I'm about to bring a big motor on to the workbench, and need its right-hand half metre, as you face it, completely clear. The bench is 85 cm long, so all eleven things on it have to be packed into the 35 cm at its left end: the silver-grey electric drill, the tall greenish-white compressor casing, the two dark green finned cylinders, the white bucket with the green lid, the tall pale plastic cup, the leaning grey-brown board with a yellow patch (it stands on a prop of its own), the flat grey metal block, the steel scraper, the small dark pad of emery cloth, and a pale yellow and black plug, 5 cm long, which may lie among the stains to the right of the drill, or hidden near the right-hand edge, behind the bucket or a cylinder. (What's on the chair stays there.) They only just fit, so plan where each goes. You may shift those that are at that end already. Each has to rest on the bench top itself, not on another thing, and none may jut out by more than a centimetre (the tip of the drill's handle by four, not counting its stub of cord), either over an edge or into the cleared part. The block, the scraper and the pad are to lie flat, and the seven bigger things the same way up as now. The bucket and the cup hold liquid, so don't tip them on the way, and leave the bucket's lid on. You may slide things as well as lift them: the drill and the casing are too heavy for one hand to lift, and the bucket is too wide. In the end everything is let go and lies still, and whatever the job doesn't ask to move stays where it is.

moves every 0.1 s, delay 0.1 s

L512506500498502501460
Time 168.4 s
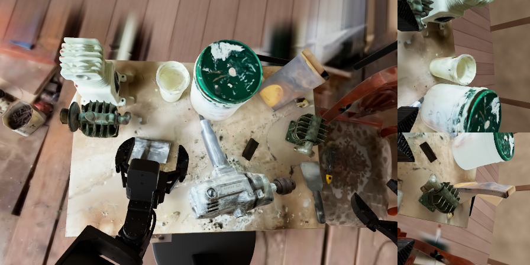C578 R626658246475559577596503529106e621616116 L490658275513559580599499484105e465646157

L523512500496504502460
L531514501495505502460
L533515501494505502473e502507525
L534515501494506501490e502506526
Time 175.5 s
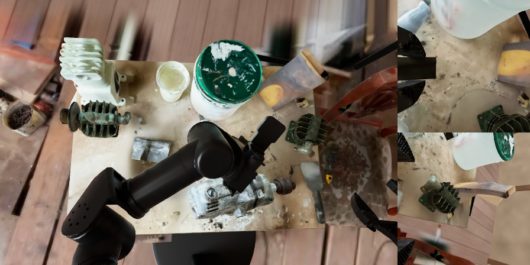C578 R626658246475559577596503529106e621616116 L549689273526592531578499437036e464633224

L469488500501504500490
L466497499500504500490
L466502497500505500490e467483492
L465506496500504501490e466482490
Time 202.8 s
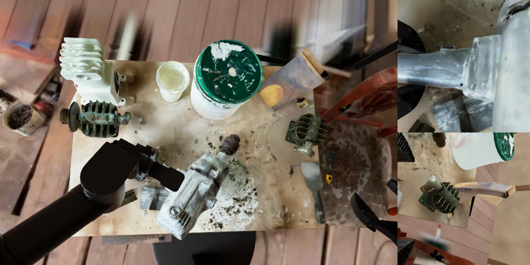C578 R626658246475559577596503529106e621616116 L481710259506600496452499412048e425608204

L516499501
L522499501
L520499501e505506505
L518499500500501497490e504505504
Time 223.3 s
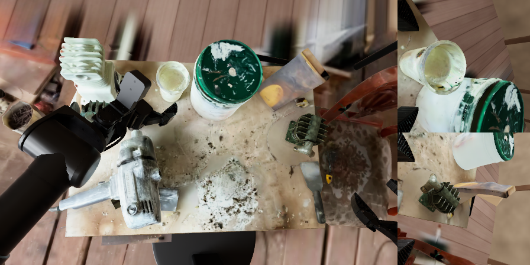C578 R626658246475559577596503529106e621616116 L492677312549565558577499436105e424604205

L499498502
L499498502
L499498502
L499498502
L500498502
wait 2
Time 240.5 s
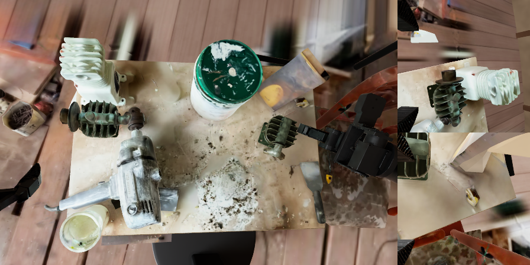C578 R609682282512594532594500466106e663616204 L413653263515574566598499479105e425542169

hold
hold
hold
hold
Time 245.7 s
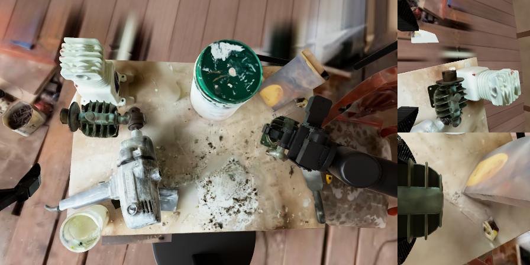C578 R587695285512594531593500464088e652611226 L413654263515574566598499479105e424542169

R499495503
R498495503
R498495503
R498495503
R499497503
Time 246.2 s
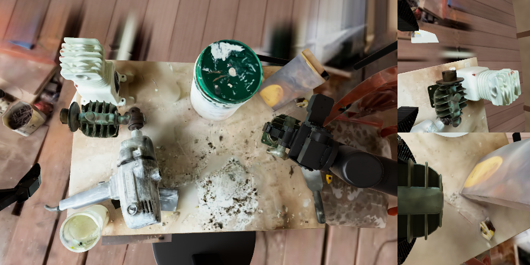C578 R587695285512594531593500464088e652611227 L413654263515574566598499479105e424542169

R500498502
hold
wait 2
R488500494500504500490
R476500488500507500490
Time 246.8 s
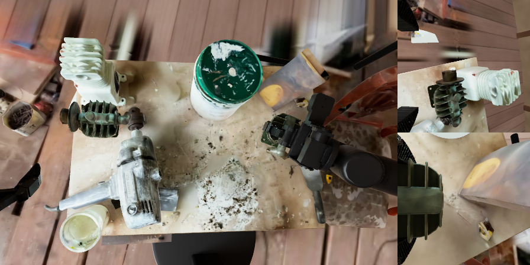C578 R586694286514594532592499461088e650612228 L413654263515574566598499479105e424542169

R465503480499507501490
R465504478499508501490
R469506480499508501490
R471506482499506500490e473500518
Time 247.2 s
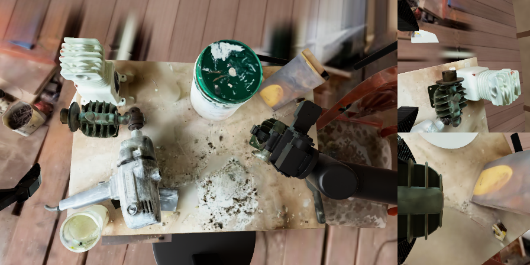C578 R573694280517594530587501450088e641617231 L413654263515574566598499479105e424542169

R480506486499505499490e477489522
R486505492500503499490
R490507495
R492509493500502499490
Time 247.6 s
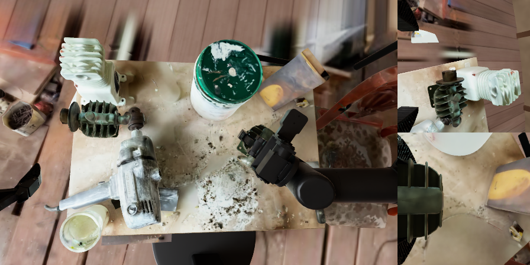C578 R566696276518594529583501445088e633616237 L413654263515574566598499479105e424542169

R493508493e486494510
R496507495e490491510
R499506500
R501507500
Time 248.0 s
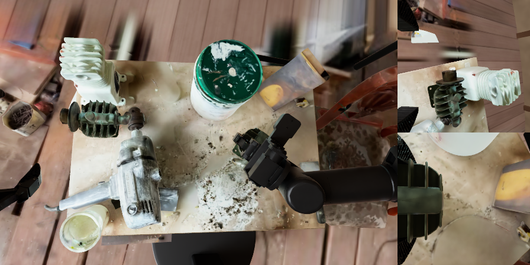C578 R564698275519594529582501443088e629615240 L413654263515574566598499479105e424542169

R501507499
R501507497e494489509
R501507495e493486511
R502503498
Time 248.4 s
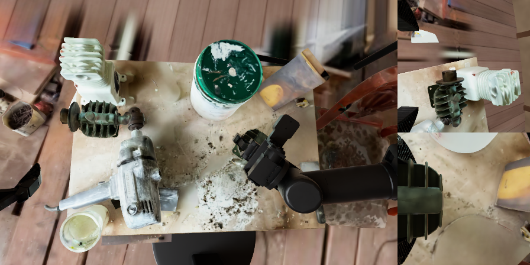C578 R564700274519594528582500443088e628613241 L413654263515574566598499479105e424542169

R502503499500500500518
R501503498499500500518e498497502
R501503498499500500516e497497503
R502505495499500499509
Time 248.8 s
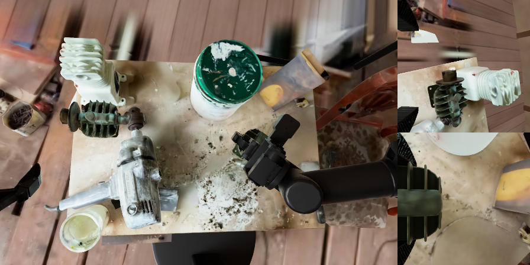C578 R564700275518594529582502443103e627611243 L413654263515574566598499479105e424542169

R503506494
R503506494
R503505495
R502503497
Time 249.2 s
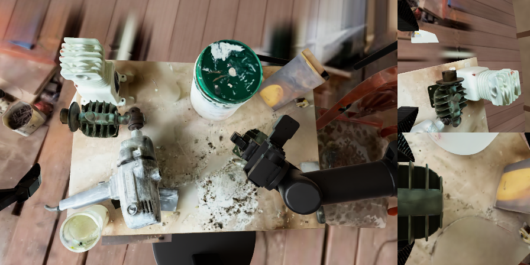C578 R564701274519594529582501443106e627611243 L413654263515574566598499479105e424542169

R501502499
hold
hold
hold
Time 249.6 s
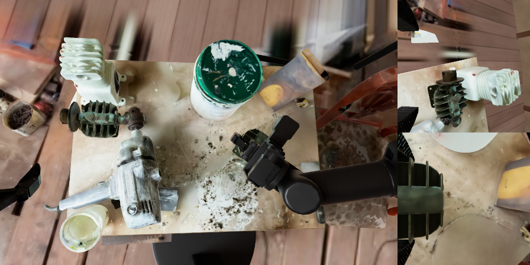C578 R564701274519594528582501443106e627610243 L413654263515574566598499479105e425542169

hold
R498485496 L511502500
R496471493500499500500 L522504500499501501500
R495473497 L522503500
R502472500503497500500e503473510 L520502501499502500500
R508467499504495500500e508466510 L520503500499502500500
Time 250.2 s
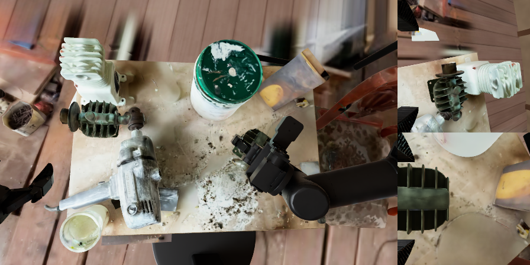C578 R564692271519594528583500444106e628605245 L420655263514575565598500478105e425541169

R510461501505493500500 L524504501500503500500
R507475501503496500500 L516503500
R513480504504494500500 L522503501499502500500
R523479506506490499500e524464497 L530504501499502500500
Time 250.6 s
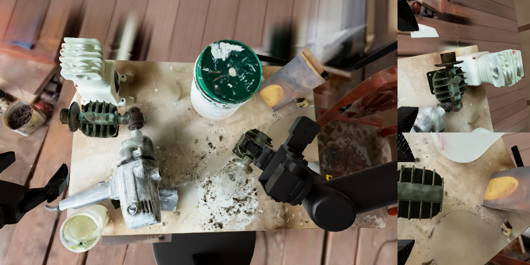C578 R567680271516592535588503452106e633594246 L427656263515576564597501476105e425541170

R517485505504493500500e514466501 L524503501
R520486507505493499500 L524504500499503499500
R526484509507490499500 L529505501499503501500
R533483509507488499500 L538506501499503500500
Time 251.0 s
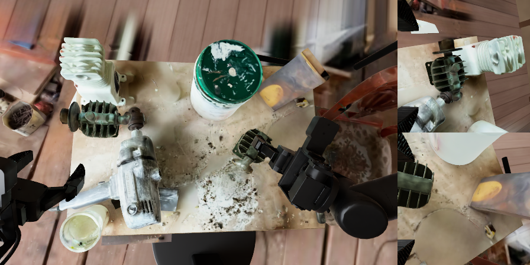C578 R576675273512589544593505464106e643583242 L438658264517576562596501473105e424542171

R532483510507488500500 L538506501499503500500
R533483508508489500500e540475467 L538506501499503500500
R533483506508489499500e540479460 L538506501499504499500
R533484501508488499500 L538506500499504499500
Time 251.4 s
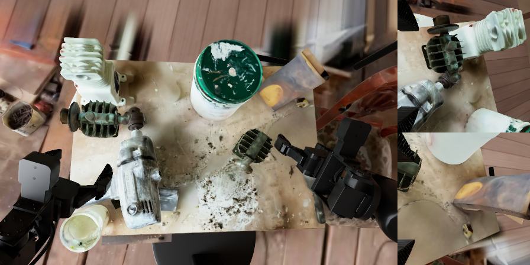C578 R589668276503584555598507483106e660575227 L452661264519577561595501469105e422546174

R533484498508487500500 L537506501499503500500
R533485491507488499500 L538506501498503500500
R532485489508488499500 L538505501499504500500
R528486486508488501500e523561381 L538504501499504500500
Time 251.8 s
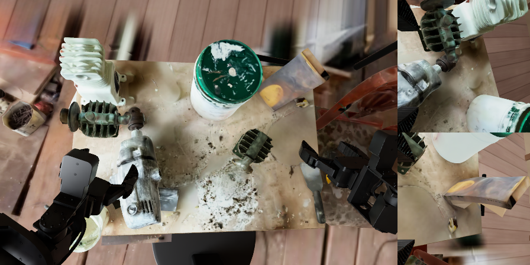C578 R601663272492577563600506505106e673579197 L466664264520579558594501466105e419553178

R526486484508489502500 L538505501499503499500
R529483483509490501500e482553390 L538505502499503499500
R532485481509490500500 L537505501499503500500
R531488480508490499500 L538504501499504500500
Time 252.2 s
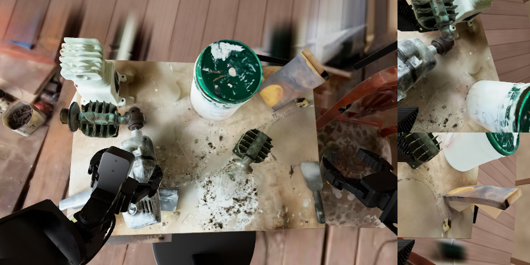C578 R611658265478569569597506525106e671596156 L480666264522580556593501462105e416565183

R530489478507490499500 L538504501499504499500
R530490477507490499500 L538504502500503499500
R530491477507490499500e472471452 L537504502500503500500
R518496486504494499500e487477476 L537504502499503499500
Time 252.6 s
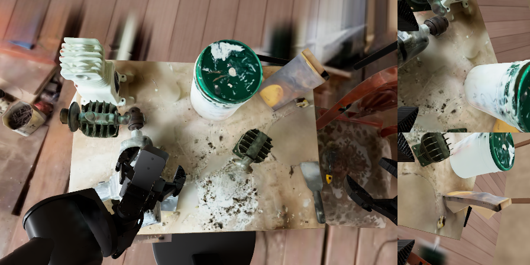C578 R621653256466561572591501542106e661595133 L495669264524581553591501458105e416585188

R509502493 L536503505500503499500
L535503505500503500500
L536504503
L536504503499503500500
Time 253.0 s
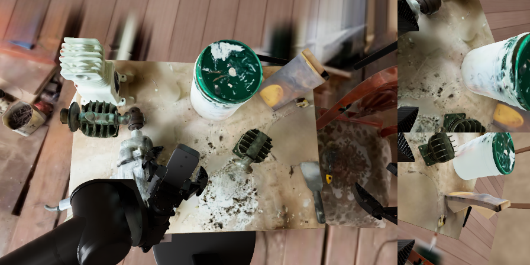C578 R623654254466562571590500543106e658590128 L509671265525582552589501455105e422606195

L536505502499503499500
L535504504500503500500e528537518
L535505502499503500500e531536518
Re503494502 L536505502499503499500
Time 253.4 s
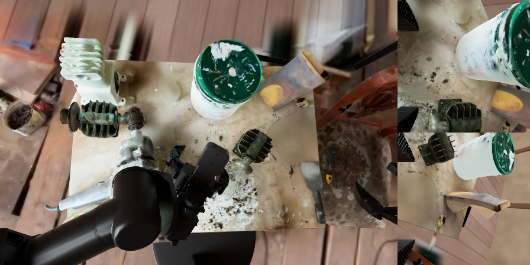C578 R623653255466561571590500543106e658590128 L524674265527583549587501451105e433621203

Re504493503 L535506502499503500500
L535506502499503501500
L535505502499503500500
L535506502499503500500
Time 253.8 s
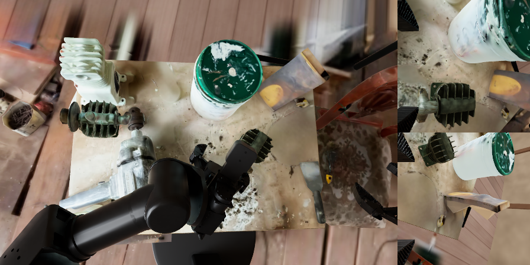C578 R623653254466561571590500543106e659589129 L538676265529583547585500448105e446630210

L534507502499503501500
L520504502
L516503503
L518505504500501500500
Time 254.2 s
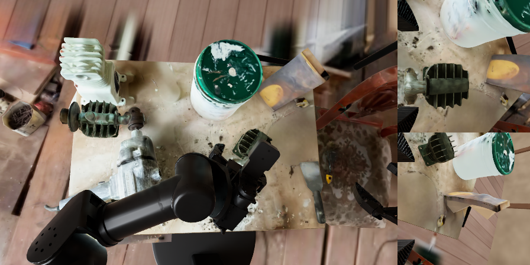C578 R623653254466561571590500543106e659588129 L548679266529584546584500446105e455634215

Re503494503 L521505502
Re504494503 L512503502
L509503502500501501500
L508504504e506497509
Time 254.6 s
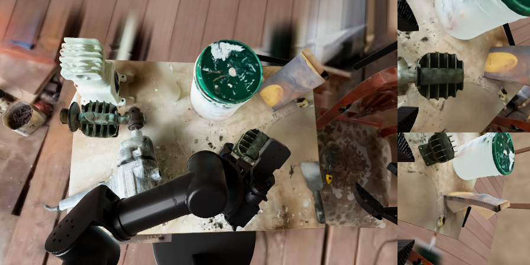C578 R623653254466561571590500543106e659587129 L554681266530584544583500444105e460636217

L509504504e505496509
L507504503
L506503502500501500500
L505502502
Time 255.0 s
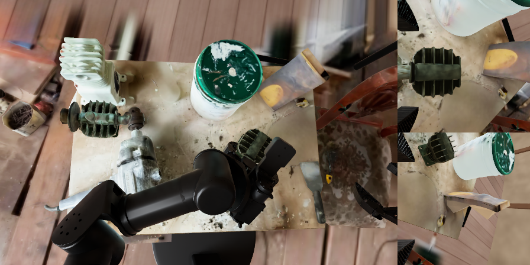C578 R623653254466561571590500543106e660587129 L557682266530585544583500444105e462636219

L504501503
Re503494503 L505502502
Re504494503 L505502502
L504501502
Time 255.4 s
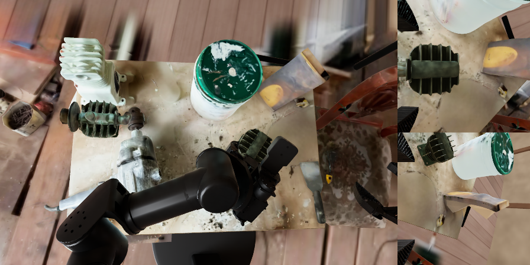C578 R623653254466561571590500543106e660586130 L559683267530585544582500443105e464636220

L501500502
hold
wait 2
L503508506
L506517510
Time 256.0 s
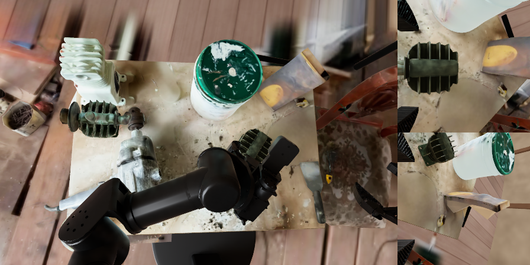C578 R623653254466561571590500543106e660585130 L560684268530584544582500443105e465636220

L508523512
L508524513
L507523512499500500500
L507522511
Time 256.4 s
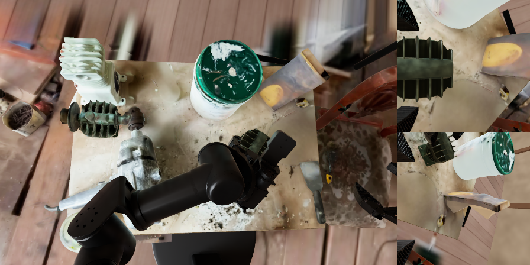C578 R623653254466561571590500543106e660585130 L563694273531585544582500443105e468637221

L504512506
L503508504
L504509505
L503508504
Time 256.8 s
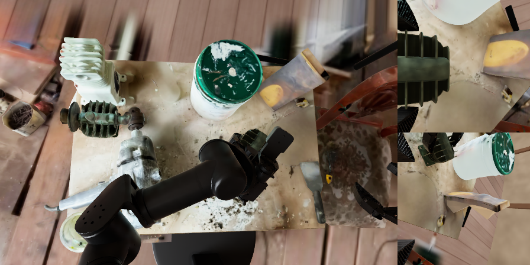C578 R623653254466561571590500543106e660585130 L565699276530585544582500443105e470637222

L501504502
L501501501500500500460
L501500501500500500460
L501500501500501500460
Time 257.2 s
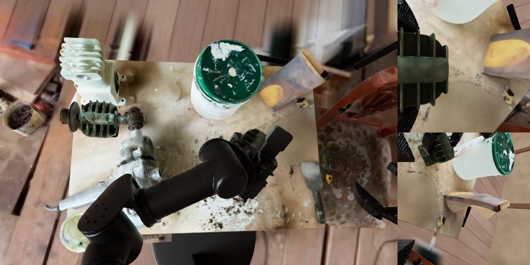C578 R623653254466561571590500543106e660585130 L565700276530585543582500443088e471637222

L500500501500500500460
L500500501500500500460
L500500500500500500460
L500495500
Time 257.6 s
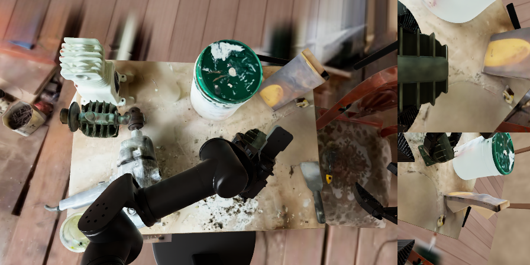C578 R623653254466561571590500543106e660585130 L565700276531585543582500443088e471637222

L500490500
L501482501
L503475504
L505478506
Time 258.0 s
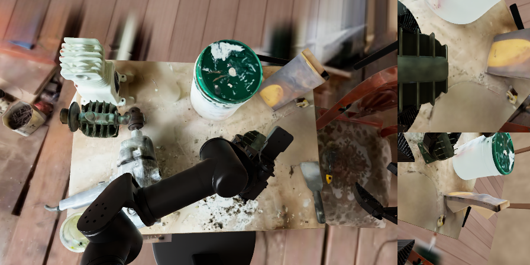C578 R623653254466561571590500543106e660585130 L564697275529586542582500443088e471637222

L504486506
L504492503
L504492503
L504492503
L504492503
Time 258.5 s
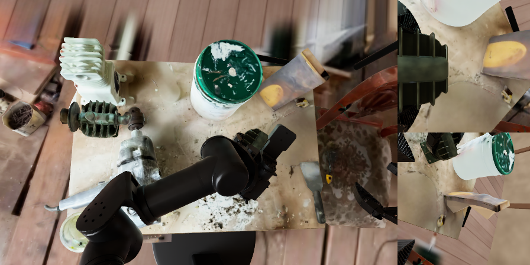C578 R623653254466561571590500543106e660585130 L564695275530586542582500443088e471636223

L503494503
L502496502
L502497501
L502498501
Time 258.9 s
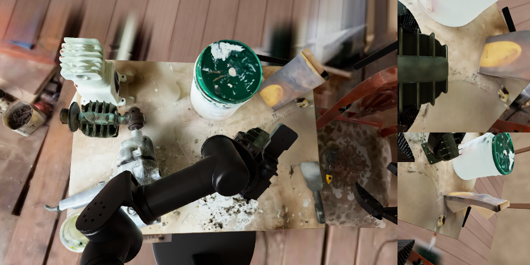C578 R623653254466561571590500543106e660585130 L565694276530585543582500443088e471636223

L501499501
hold
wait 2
L488495499
L476490497
